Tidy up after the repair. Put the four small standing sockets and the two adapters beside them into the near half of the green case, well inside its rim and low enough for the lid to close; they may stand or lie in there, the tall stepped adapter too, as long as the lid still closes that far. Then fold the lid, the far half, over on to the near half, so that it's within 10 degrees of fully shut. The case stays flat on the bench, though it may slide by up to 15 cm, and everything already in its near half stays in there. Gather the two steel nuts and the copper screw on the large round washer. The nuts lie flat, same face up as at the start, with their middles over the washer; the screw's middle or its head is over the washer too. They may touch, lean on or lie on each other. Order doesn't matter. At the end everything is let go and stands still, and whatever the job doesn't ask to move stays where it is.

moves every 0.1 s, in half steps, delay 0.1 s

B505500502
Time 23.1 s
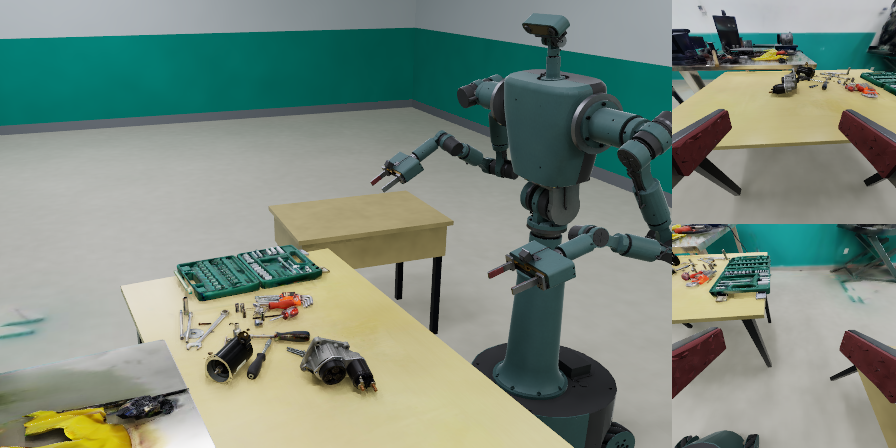C520 R534673818421553468464504593086e646670872 L596672617411526464462500593086e725675671 E500539

L502496494 B510501509
R501498498 L502496496 B515501514
L501500498 B518502515
L503500497 B518502517
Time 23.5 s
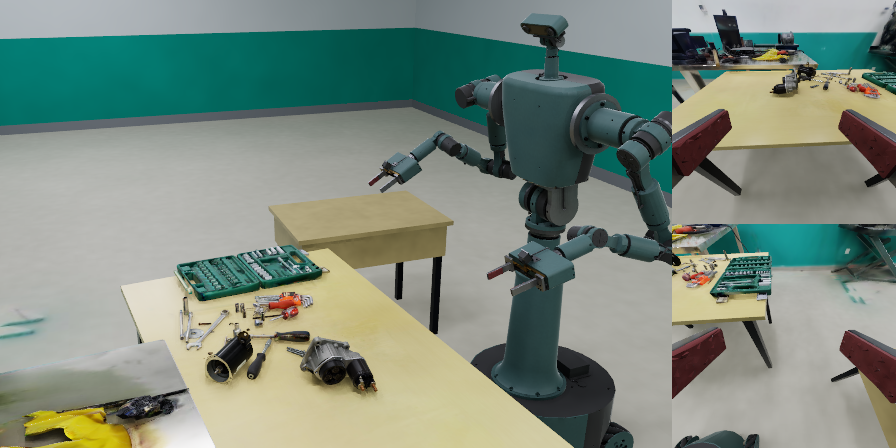C520 R530673814422553467463504593086e643670871 L596672615411526462461500592086e724675670 E500539

L503498497 B518503517
B518503517
B519503517
B519503517
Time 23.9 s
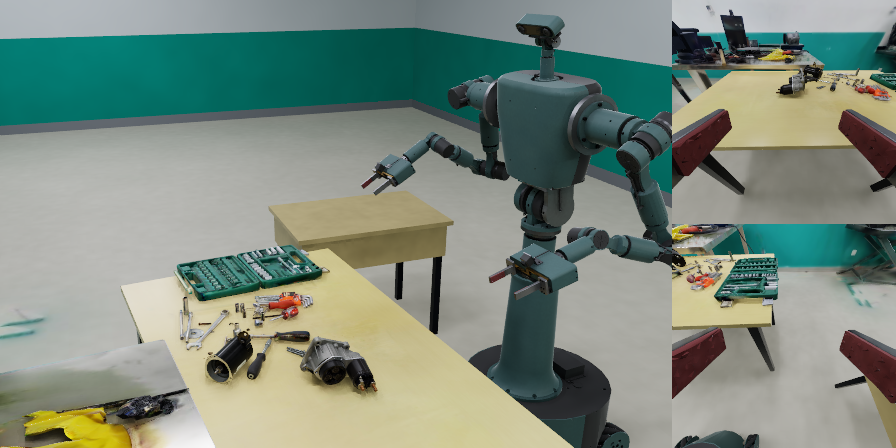C520 R524673807423553464460503591086e635670867 L597672610412526459458500591086e723675670 E500539

B519503517
B519503517
B519502517
B519502518
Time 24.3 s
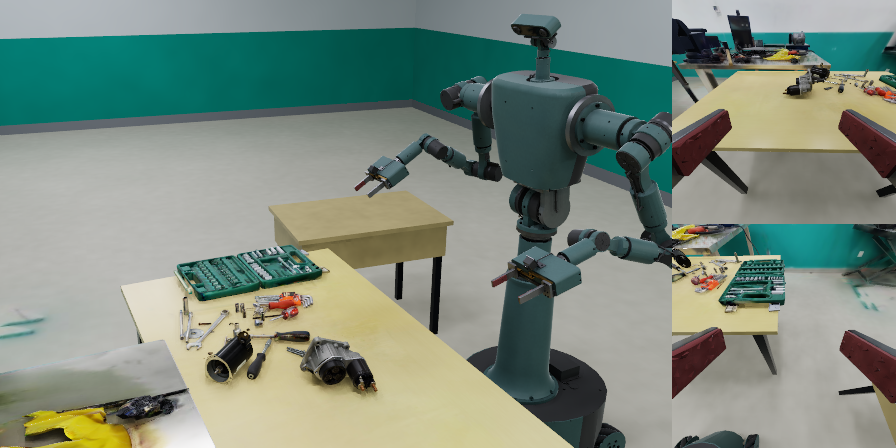C520 R519673799424553462457503590086e627670863 L597672604414526457455500589086e721675669 E500539

B518502517
B518503517
B518503517
B519503517
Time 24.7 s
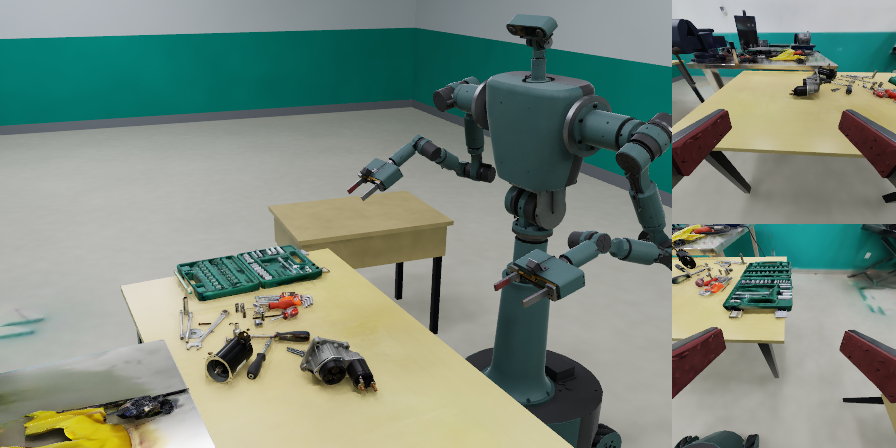C520 R513673791426553459454503589086e619670859 L598672599415526454452500588086e720675668 E500539

B519503518
B519503518
B519502518
B519502517
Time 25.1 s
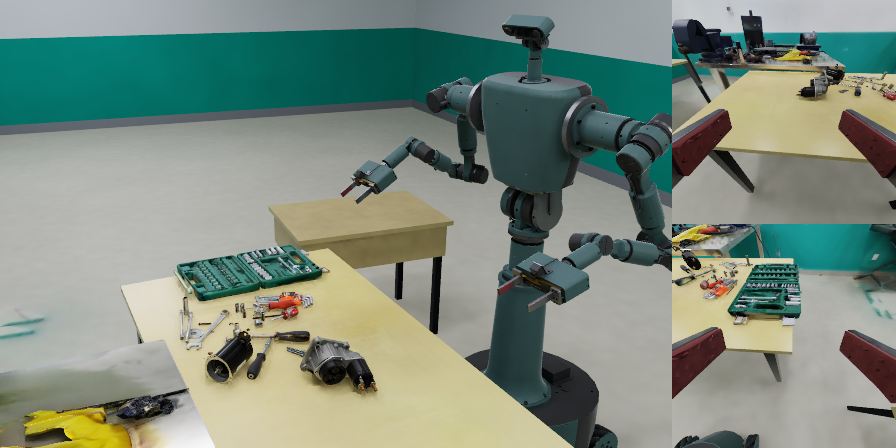C520 R508673783427553457451503587086e611670854 L599672594417526451449500586086e719675667 E500539

B519502517
B519503517
B518503517
B518503517
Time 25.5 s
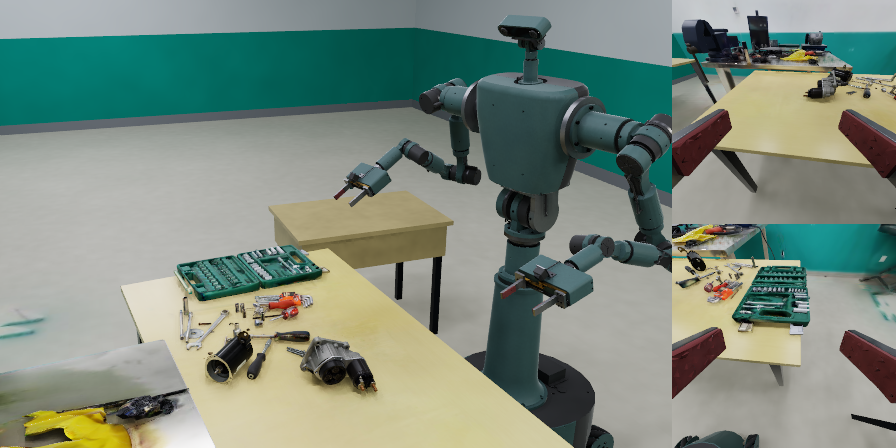C520 R502673775429553454448503585086e604670850 L600672589419526448446500584086e717675666 E500539

B518503517
B519502517
B519502517
B519502518
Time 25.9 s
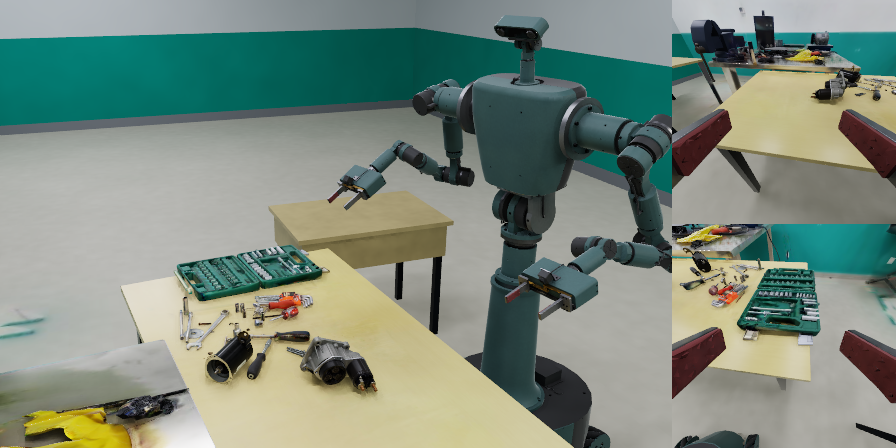C520 R498673767430553452445503583086e596670845 L602672584420526445443500582086e716675665 E500539

B519502518
B519503517
B519503517
B519503517
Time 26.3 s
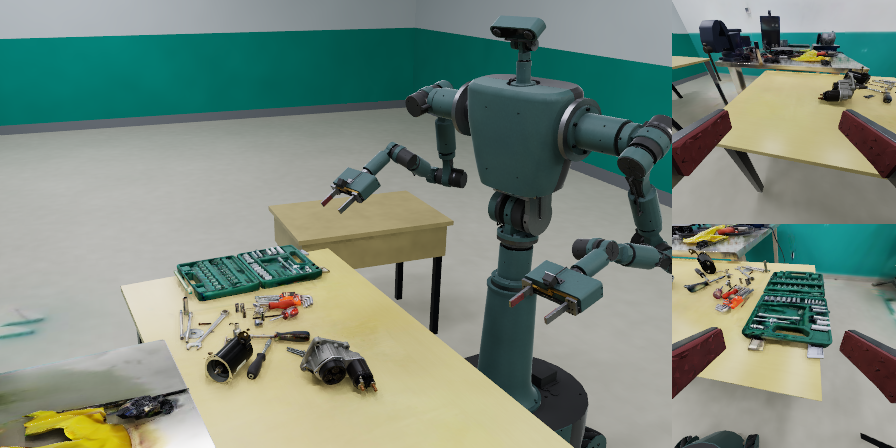C520 R493673758432553449442503582086e589670839 L603672579422526443441500580086e715675664 E500539

B519503517
B519502517
B518502517
B518502518
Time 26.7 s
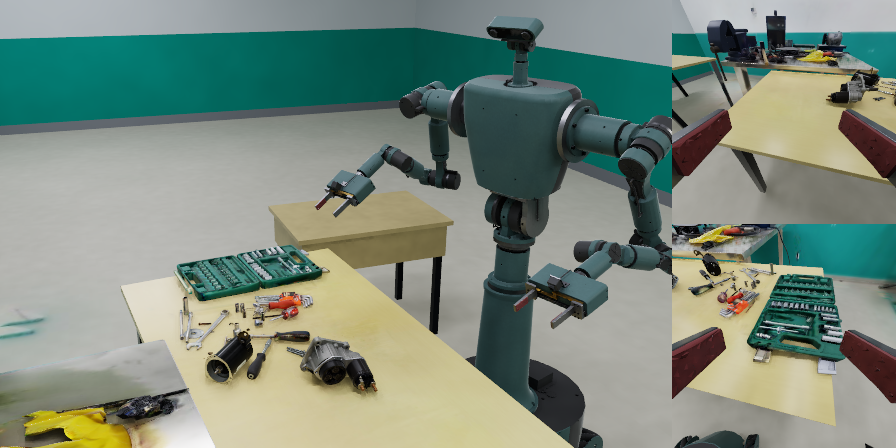C520 R489673751433553447440503580086e583670835 L605672575424526440438500579086e714675662 E500539

B518502518
B519503517
B519503517
B519503517
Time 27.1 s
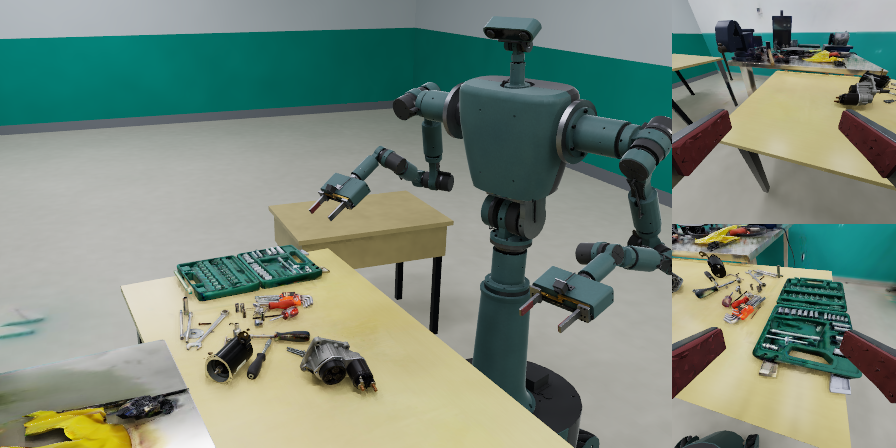C520 R485673741435553445437503577086e575670828 L607672570426526438435500576086e713675661 E500539

B519502517
B519502517
B519502517
B519502517
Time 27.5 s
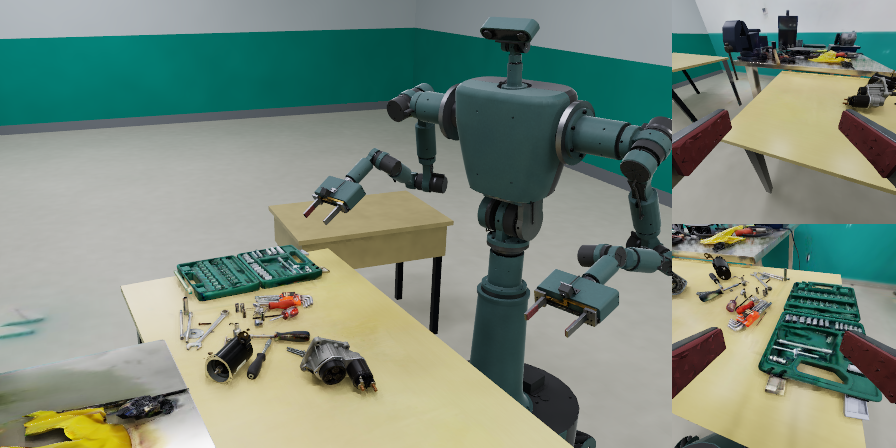C520 R482673733437553443435503576086e570670823 L609672565428526435433500574086e712675660 E500539

B519503518
B519503518
B519503517
B519502517
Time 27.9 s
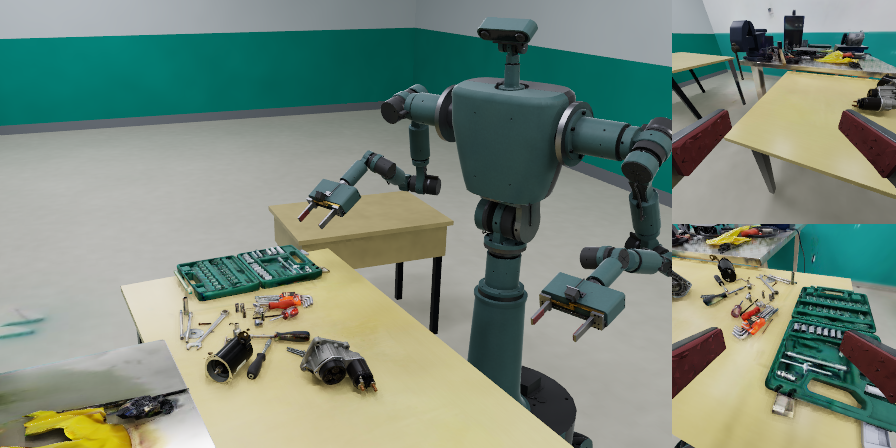C520 R478673722439553441432503573086e562670816 L612672560431526433430500572086e711675659 E500539

B518502517
B518502517
B518502517
B519502517
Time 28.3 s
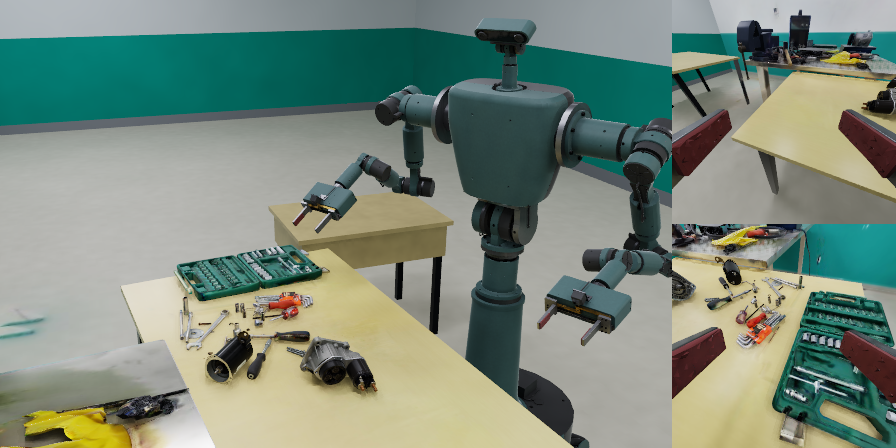C520 R475673714441553439429503571086e556670810 L614672556433526430428500569086e710675657 E500539

B519502518
B519502518
B519503518
B519503517
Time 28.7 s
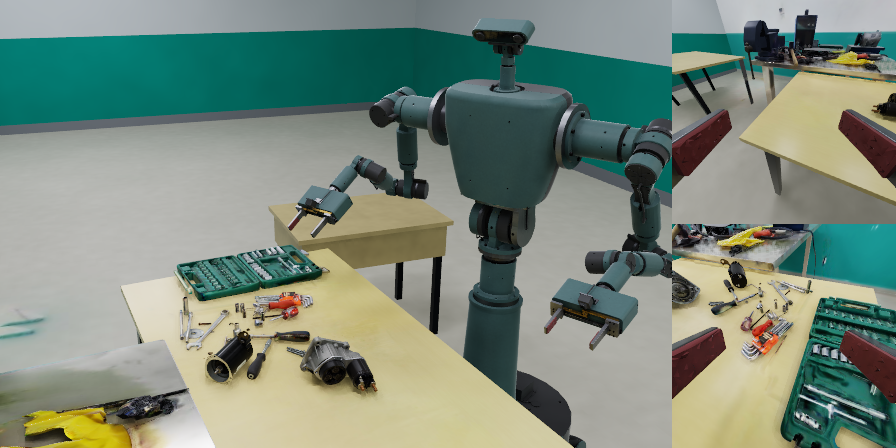C520 R473673704443553437427503568086e550670803 L617672551436526428426500567086e709675656 E500539

B519503517
B519502517
B519502517
B519502517
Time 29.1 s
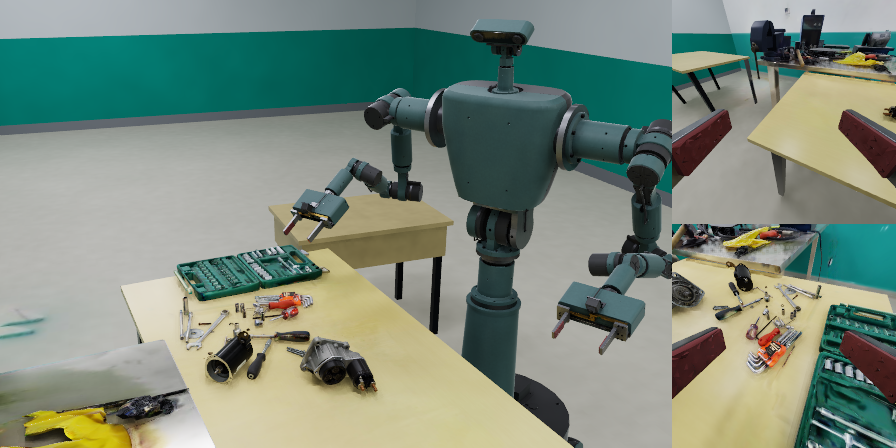C520 R470673695446553435425503566086e545670796 L619672547438526426423500564086e708675655 E500539

B519502517
B519502517
B519502518
B519502518
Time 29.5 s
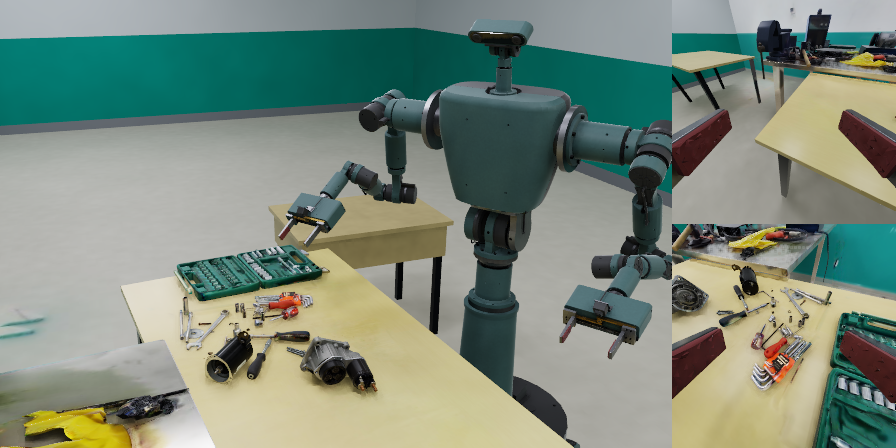C520 R468673686448553433423503563086e539670789 L622672542440526424421500562086e707675653 E500539

B519502517
B519502517
B519502517
B519502517
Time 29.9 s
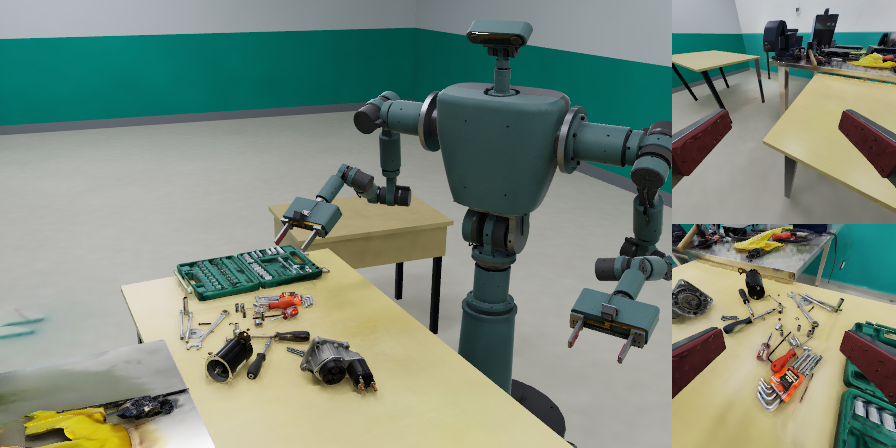C520 R466673676450553431420503561086e534670782 L625672538443526422419500559086e706675652 E500539

B519502517
B519502517
B519502518
B518503517
